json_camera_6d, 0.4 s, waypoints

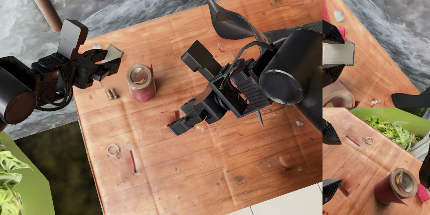R 42 30 842, -53 31 79, 52 -62 59, 63. L -136 -131 927, 46 -31 83, 82 51 -26, 37. Camera 944, 0 -29 -96
{"right": {"position": [0.042, 0.030, 0.842], "rotation": [-0.672, -0.723, -0.161, 0.521, -0.616, 0.591], "gripper": 0.063}, "left": {"position": [-0.136, -0.131, 0.927], "rotation": [0.349, -0.799, -0.489, 0.819, 0.514, -0.255], "gripper": 0.037}}

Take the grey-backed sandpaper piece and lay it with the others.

{"right": {"position": [0.093, 0.006, 0.890], "rotation": [-0.902, -0.431, -0.036, 0.386, -0.840, 0.381], "gripper": 0.056}, "left": {"position": [-0.119, -0.173, 0.962], "rotation": [0.308, -0.877, -0.369, 0.910, 0.384, -0.154], "gripper": 0.033}}
